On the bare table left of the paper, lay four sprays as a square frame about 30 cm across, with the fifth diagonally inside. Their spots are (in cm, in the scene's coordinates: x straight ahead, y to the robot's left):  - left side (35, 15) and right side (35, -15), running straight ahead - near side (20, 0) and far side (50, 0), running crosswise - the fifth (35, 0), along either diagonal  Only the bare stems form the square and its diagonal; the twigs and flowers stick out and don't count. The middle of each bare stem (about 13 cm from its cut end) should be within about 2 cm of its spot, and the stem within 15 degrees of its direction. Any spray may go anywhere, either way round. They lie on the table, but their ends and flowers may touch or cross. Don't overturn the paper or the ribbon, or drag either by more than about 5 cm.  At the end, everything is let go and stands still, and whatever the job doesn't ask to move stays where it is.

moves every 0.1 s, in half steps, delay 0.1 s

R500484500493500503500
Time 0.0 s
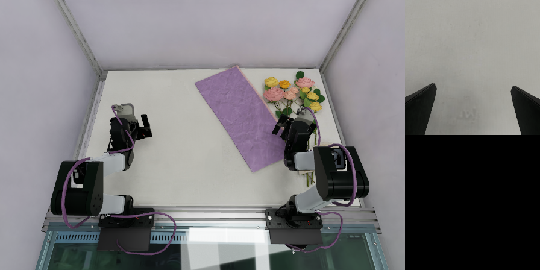C561 R588723388526534590405490531087 L427716388498538592600492506088

R500466500485498506500
R502442500474496508500
R505414509470494511500
R516436501457494513489
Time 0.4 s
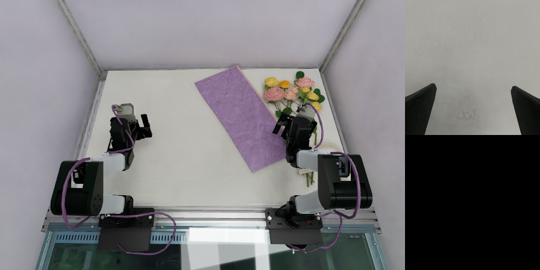C561 R588719388524541588405491530087 L427716388498538592600492506088

R519482481445490513489
R522526463433488513482
R524542455431486513489
R523540459433482511483
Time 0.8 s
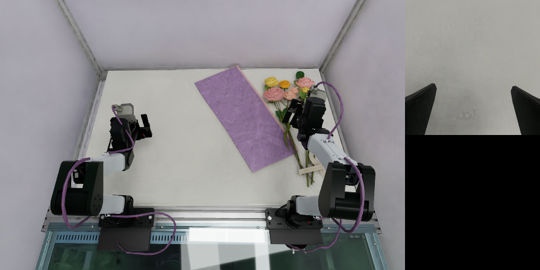C561 R593711389520558579405490531071 L427716388498538592600492506088

R524528463438482510489
R524518467440482508483
R525512470442482509489
R526512468442482509483
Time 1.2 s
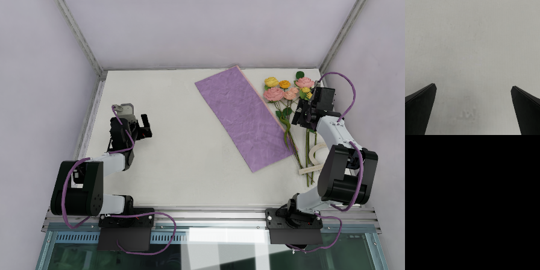C561 R599715386512581557404495528048 L427716388498538592600492506088

R529512462442482509489
R527514460442482507483
R527512460442484507490
R521522461450486506487
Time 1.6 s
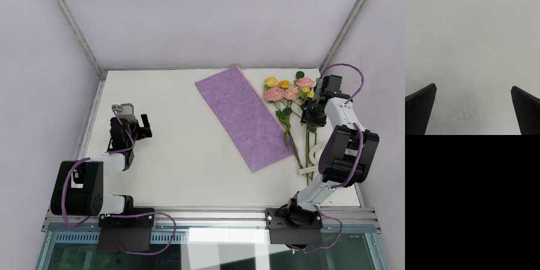C561 R604717384506593535403498524029 L427716388498538592600492506088

R516530464461488506493
R512532465469490503495
R508524473477492502500
R510514487488494500500
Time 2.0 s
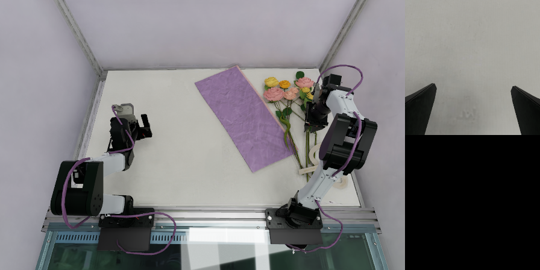C561 R606724380502598519402498520023 L427716388498538592600492506088

R509508495494496499500
R508506499
R506510499
R508516499
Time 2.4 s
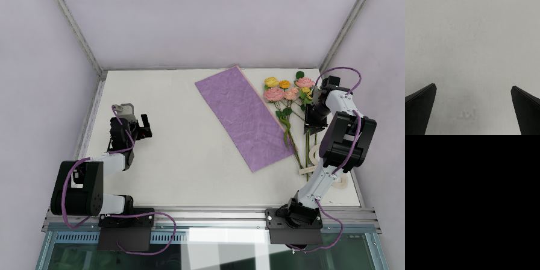C561 R606725380501599517402498520023 L427716388498538592600492506088

R507518497
R505516495
R505514493494496499500
R505510495494496499500
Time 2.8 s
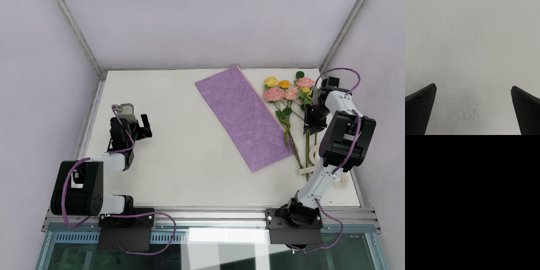C561 R606726380502598518402498520023 L427716388498538592600492506088

R505508495
R505504495
R505500495
R507500495
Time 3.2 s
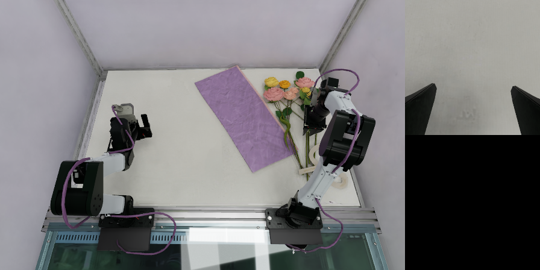C561 R606728380501599517402498519023 L427716388498538592600492506087

R507500495
R505500495
R505500495
R505500495
R505500497
R507500495
R505500497
R505500497
R505500497
R505500497
R505500497
R505500497
R505498497
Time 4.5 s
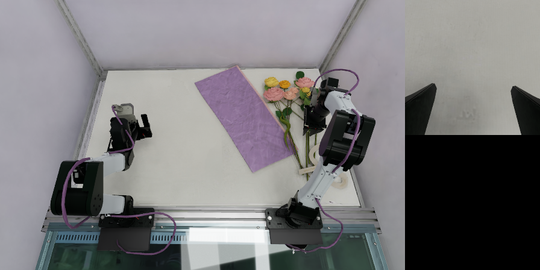C561 R606728380501599516402498518023 L427716388498538592600492506087

R505496497
R504494499
R502494500
R502494500
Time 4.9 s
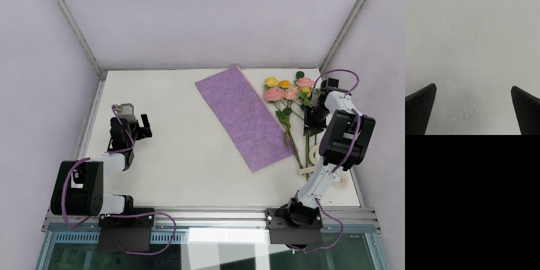C561 R607728379501599515402499518023 L427716388498538592600492506087

R502494502
R502494502
R502500502
R502506502
R502510502
R504514503
R504518503
R504520503
R502522500
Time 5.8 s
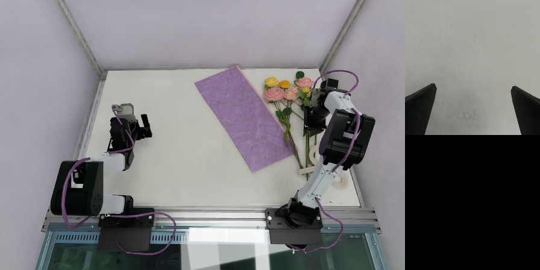C561 R607729380501599515402499518023 L427716388498538592600492506087

R500526498
R501524496
R501526496
R501526496
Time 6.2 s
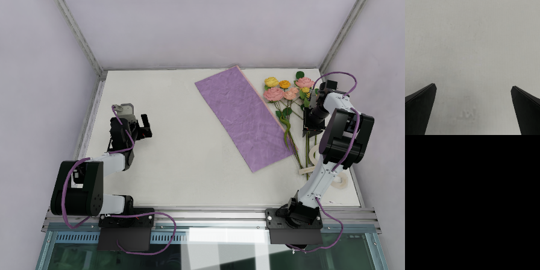C561 R607732380501599515402499518023 L427716388498538592600492506087

R500524498
R500524498
R500524498
R500524498
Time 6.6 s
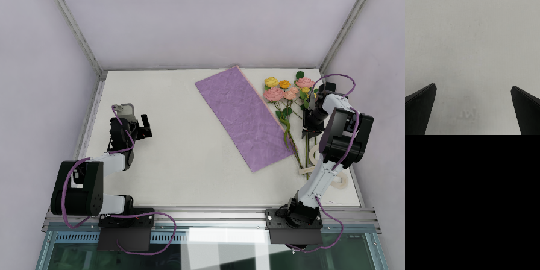C561 R607734380501599515402499518023 L427716388498538592600492506087

R501524496
R500526498
R500524498
R500524498
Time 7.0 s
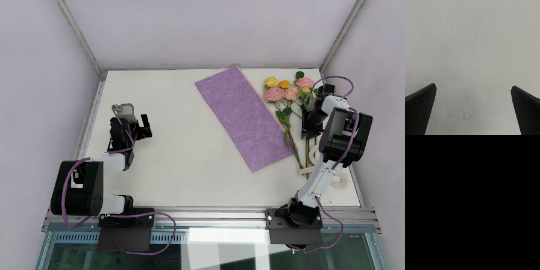C561 R607737380501599515402499518023 L427716388498538592600492506087

R499526496
R500500500
hold
R500498500
R500496500
R500496500
R500496500
R500510500
R500526500
R500524500500500500477
R500524500500500500477
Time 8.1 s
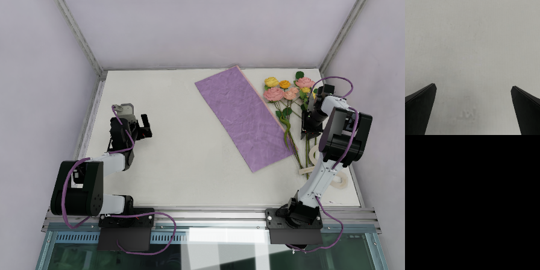C561 R608737380503599515402500518014 L427716388498538592600492506087

R496524499500500502486
R492524499
R492524499
R492524499
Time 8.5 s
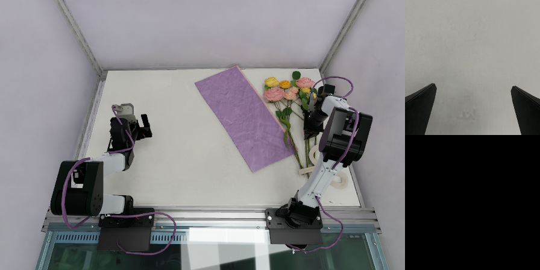C561 R608737380504599515402501518004 L427716388498538592600492506087

R492520499
R492518499
R492502499508500501497
R492488499516500501497
R497484528516502499497
R503482557516502501497
R509480591514500500497
R516480612514502500497
